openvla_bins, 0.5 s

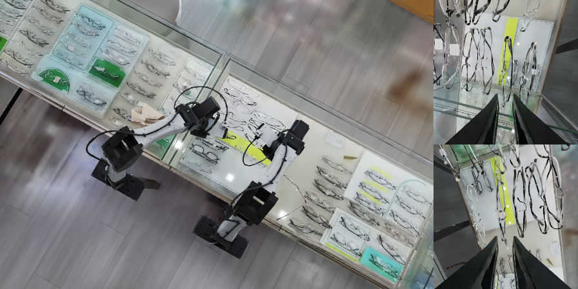R 200 11 1465, -23 0 97, 68 -71 16, 26. L -28 -67 1480, 32 13 94, -30 95 -3, 24. Camera 1522, 0 -13 -99

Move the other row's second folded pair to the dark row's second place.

131 157 90 128 127 128 131 100 135 91 128 126 129 131
